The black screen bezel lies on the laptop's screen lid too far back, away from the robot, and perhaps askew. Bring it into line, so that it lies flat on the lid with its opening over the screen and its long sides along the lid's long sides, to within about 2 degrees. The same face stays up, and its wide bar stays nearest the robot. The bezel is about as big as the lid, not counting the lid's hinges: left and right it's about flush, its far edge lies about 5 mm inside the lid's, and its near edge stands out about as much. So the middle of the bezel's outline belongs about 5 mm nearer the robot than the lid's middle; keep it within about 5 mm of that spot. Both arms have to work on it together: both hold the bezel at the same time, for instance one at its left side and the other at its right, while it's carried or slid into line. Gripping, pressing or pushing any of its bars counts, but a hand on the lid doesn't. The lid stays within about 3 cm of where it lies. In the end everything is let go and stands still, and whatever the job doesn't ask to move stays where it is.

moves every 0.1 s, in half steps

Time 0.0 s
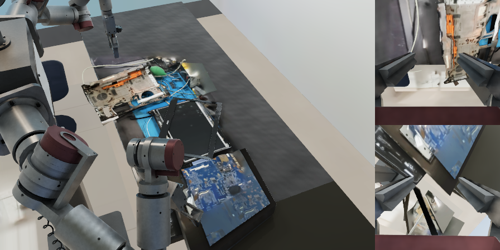C544 R499722385528595511587480455082e483678330 L413721601501600499539499408082e374674628

R501500520503508499500 L520500491499504497500
R505498541504514498500 L535500487500508496500
R504496574508522495487 L564500475502512489487e528476497
R505494596512530493487e555496614 L584500466503514488487e538472493
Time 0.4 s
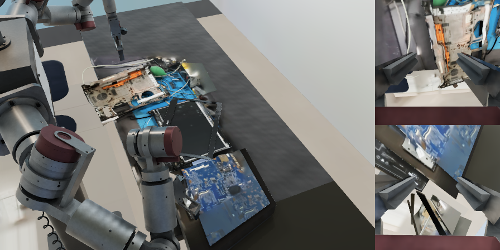C544 R499723394530595510579481441075e488681344 L423721596506600498533496406075e379673626

R506494616513532491480e556478627 L600500462504516486480
R510492625511534490488 L611500457504520483488
R508492631511536490482 L615502450502520482482
R506494630513538491488 L615504450504520483488
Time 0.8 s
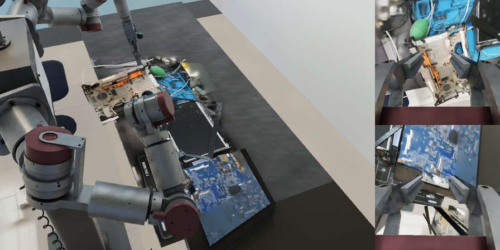C544 R501723419538592507557483420052e495678371 L447722586519598499520495402052e390671620

R503498628512538493482 L615506450504520483482
R500504626512538493489 L615508450502518482488
R498508625509540494483 L614512452502518482483
R496510624509542494489 L613516454504520483489
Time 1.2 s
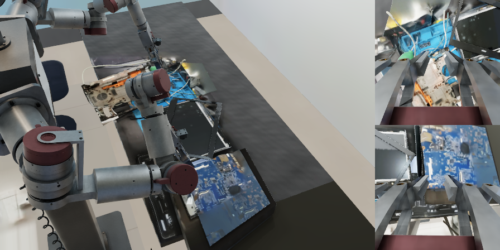C544 R502725443543590502529488405031e487681397 L471723576531595496505495400031e399671611

R495518625513542494494 L611522453504520483494
R496522624513540494500 L611526453504518483500
R497528608510534495500 L598532459503516485500
R494530594510530495500 L583534463501516487500
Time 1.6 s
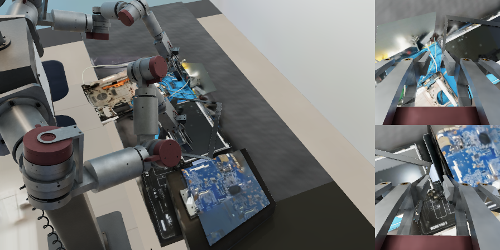C544 R502730466547588495500495400027e472683416 L494728566542590493491496400028e405671602

R497530574508526495500 L564536475502514489500
R497530560507522497500 L551538480503510492500
R496524543506516499500 L534534488502506494500
R498520529504510498500 L522528492500506496500
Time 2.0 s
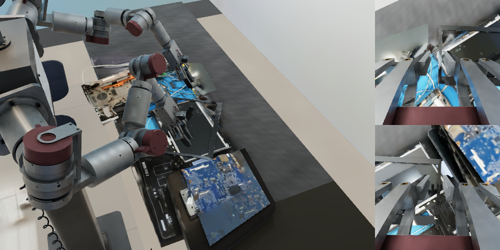C544 R502736476548587492485499401027e460682425 L504734561548587490485498401028e407673598

R499510516503506499500 L509518501
R501500506 L500510504
R503498502 L496504507
R504498500 L497504508
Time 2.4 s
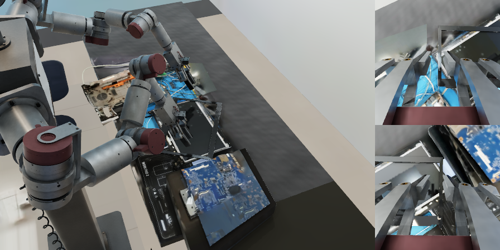C544 R502737478548588492483500401027e458682426 L505735560548587490483498401028e407674597

R502498501 L497504508
R502498501 L497504508
R502498501 L498504506
L498502503
hold
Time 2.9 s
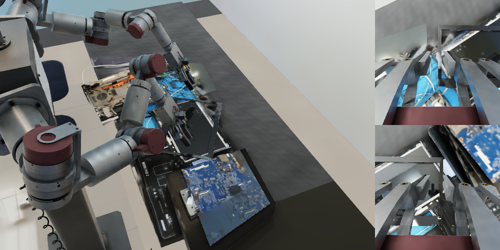C544 R502737478548588492483500401027e458682426 L505736560548587490483498401028e407674597

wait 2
R500520486 L497524491
R498538473 L492546483
R499554476 L491558487
R499560487 L495562492
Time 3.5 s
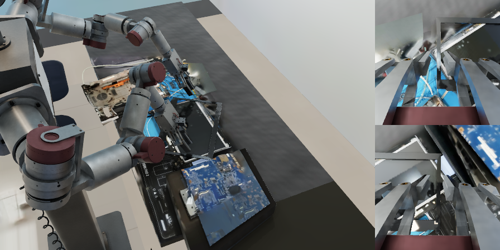C544 R502744475548587493484501401027e458687422 L504744559548587490483498401027e405678596

R499550494 L497550498
R499538497 L497538498
R499520497e487510499 L498518499
R498506499e487506501 L498506499
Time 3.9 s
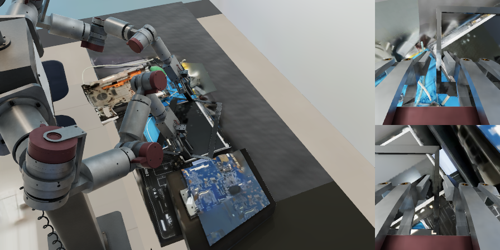C544 R502751474548587492483500401027e456690420 L504751559548587490484498401027e404681595

hold
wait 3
R500502500 L501502498
R500504500 L499502497
R501504498 L498502496
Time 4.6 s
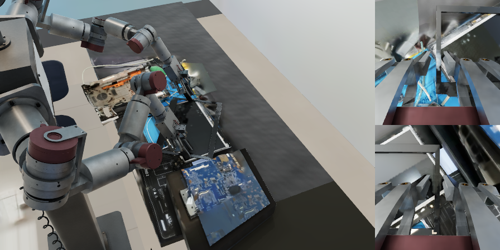C544 R502751474548588492483501401027e456690420 L504751559548587490483498401027e404681595

R501504498 L499504497
R499504497 L500504496
R498504499 L500502496
R500504500 L499502497
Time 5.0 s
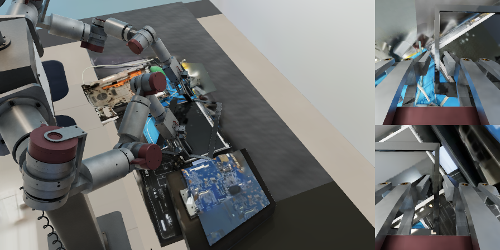C544 R501752474548588492483500401027e455691420 L504751558548587490483498401027e404681594

R502504501 L500504500
R501504498 L500506500
R501504498 L500506500
R500506500 L500504500
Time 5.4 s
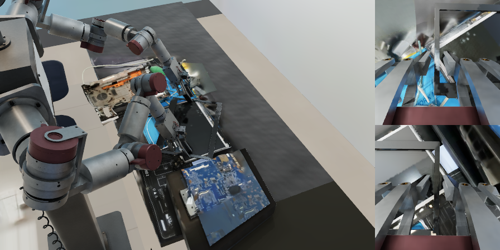C544 R502753474547588492483500401027e455691420 L504752558548587490483498401027e404681594

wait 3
R500498500
R498496499
R498496499
hold
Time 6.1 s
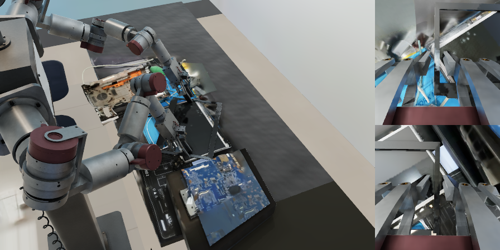C544 R501752474548588492483500401027e455691420 L504752558548587490483498401027e404681594

hold
hold
L500502500
hold
L500502500
L500500500
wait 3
R500496500 L500498500
R500494500 L500494500
R500496500500500500479 L500496500500500500479
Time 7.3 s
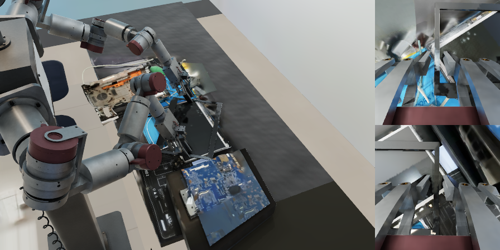C544 R501752474547588492483500401023e455691420 L504752557548587490483498401023e404681594

R500498500500500500479 L500498500500500500479
R500500500500500500489 L500500500500500500488
R501500503500500500493 L500500500500500500493
L500500500500500500493
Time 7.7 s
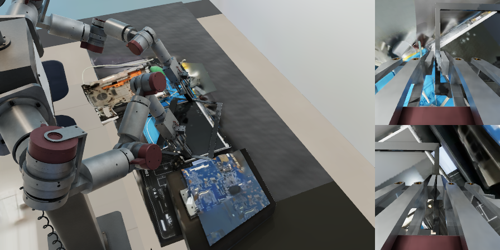C544 R502752474548587492483500401003e455691420 L504752558548587491483499401014e404681594

L500498500500500500493
hold
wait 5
R501500498500500500524
R504500498500500500524
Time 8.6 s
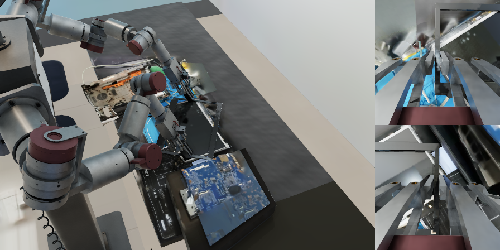C544 R502752474548587492483500401018e455691420 L504752558548587491483499401014e404681594

R506500499500500500515
R506500499
R504500498
R507500497
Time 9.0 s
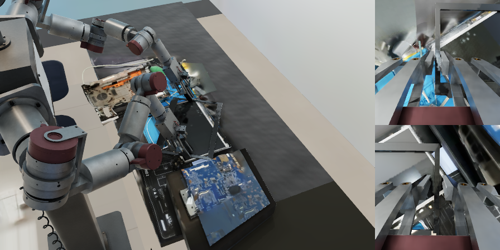C544 R502752474548587492483500401025e456691420 L504752558548587491483499401014e404681594

R504500498
R504500498
R506500499
R506500499
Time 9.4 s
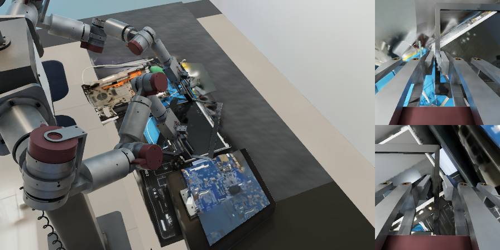C544 R503752474548587492483500401025e456691420 L504752558548587491483499401014e404681594

R506500499
R506500499
R507500497
R507500497
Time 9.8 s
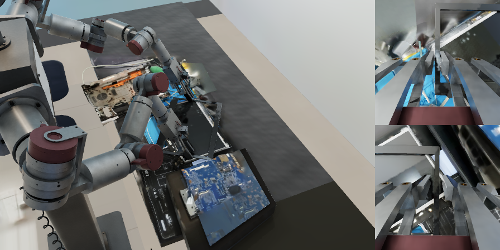C544 R504752473548587492483500401025e456691420 L504752558548587491483499401014e404681594

R507500497
R504500498
R504500498e492504502
R506500499e492504502
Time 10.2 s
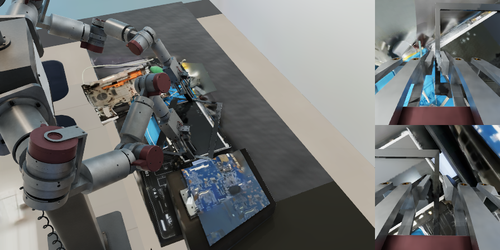C544 R506751473548587492483500401025e457691420 L504752558548587491483499401014e404681594

R504502498
R504500498
R506500499
R506502499
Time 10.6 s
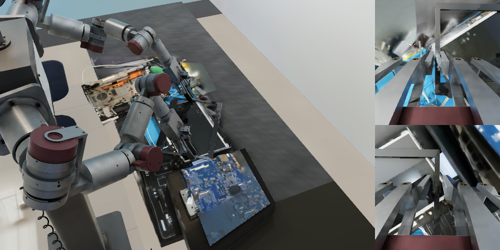C544 R506752473548588492483500401025e456691420 L504752558548587491483499401014e404681594

R506502499
hold
R504500498
R504502498
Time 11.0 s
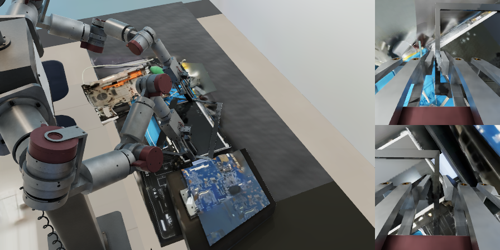C544 R507752473548587492483500401025e456691420 L504752558548587491483499401014e404681594

R504502498
R506502499
R504504498
R501504498
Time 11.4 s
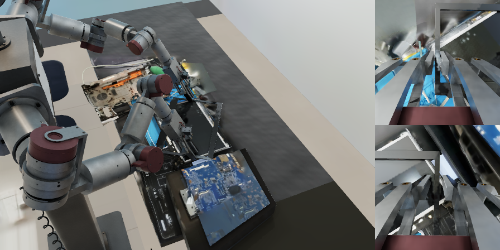C544 R507752473548587492483500401025e457691419 L504752558548587491483499401014e404681594

hold
R500504500
R501504498
R500504500
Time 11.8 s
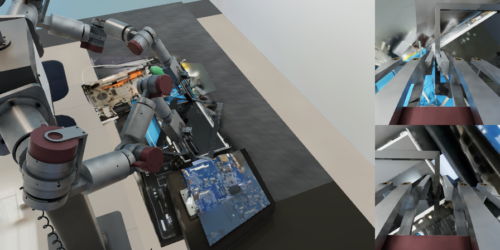C544 R508753473548587492483500401025e457691419 L504752558548587491483499401014e404681594

R500500500
hold
hold
R501498498
R499496497
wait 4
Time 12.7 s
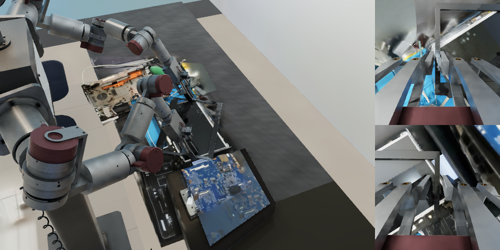C544 R507752473548587492483501401025e457691419 L504752558548587491483499401014e404681594

R501500498500500500481
R500500500500500500481
R500500500500500500489
R500500500500500500493
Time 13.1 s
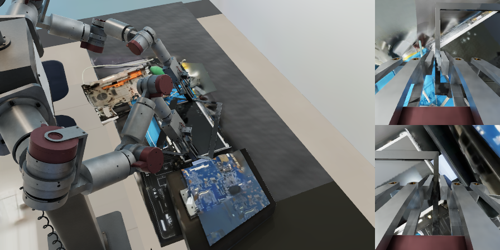C544 R507752473548587492483500401014e457691419 L504752558548587491483499401014e404681594

R500500500500500500493
R500500500500500500494
hold
hold
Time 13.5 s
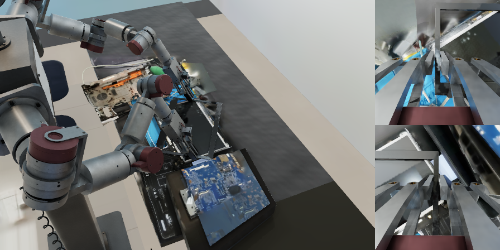C544 R507752473548587492483500401014e457691419 L504752558548587491483499401014e404681594

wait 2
R500492500 L500494500
R500484500 L500486500
R512482500500492500490 L489482498500492500490
R522484502500486500490 L478482498500486500490
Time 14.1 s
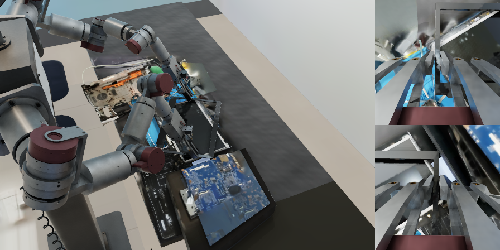C544 R509750472548587493487500401014e458691418 L502750558548588493487499401014e404681594

R537492502500476500490 L460492491500476500490
R546498503500468500490 L448498488500468500490
R548502503500468500490 L444502483501468498490
R549502505500468500490 L446502477501468498490
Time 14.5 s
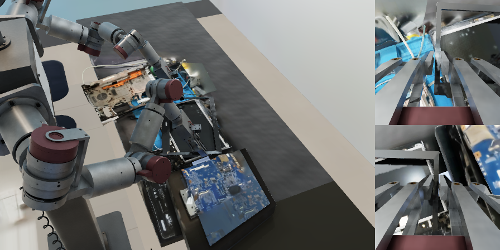C544 R517749474548588505510500401013e464693412 L492749556549587504512498401014e401686592

R548502510500468500490 L445504474502468501490
R546502513502466501490e517508473 L447502471502470501490
R539502513502472501490e510506480 L456502469500474500490
R531506511502478501490 L463504472500478500490
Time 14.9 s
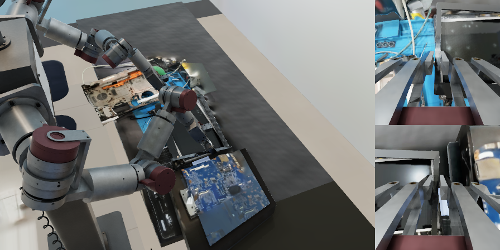C544 R526749478545588516534500406013e468694407 L482749551546587515534498406014e401690584

R521510511500484500490 L472512477500484500490
R516516508501490498490 L481516481500490500490
R509514504 L489516491
R503514499 L496512495
